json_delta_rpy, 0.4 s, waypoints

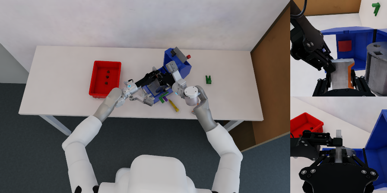R 610 -23 234, 68 53 -50, 62 -79 1, 12. L 627 -4 215, 60 -80 0, 0 0 -100, 41. Camera 30 42 1267, 40 1 -92, 5 -100 1

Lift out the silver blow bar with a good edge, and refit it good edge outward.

{"right": {"position": {"x": -0.4, "y": 0.4, "z": 0.2}, "rotation": {"roll": 0.0, "pitch": 0.1, "yaw": -0.1}, "grip": 0.00}, "left": {"rotation": {"roll": 0.0, "pitch": 0.1, "yaw": 0.1}, "grip": 0.77}}
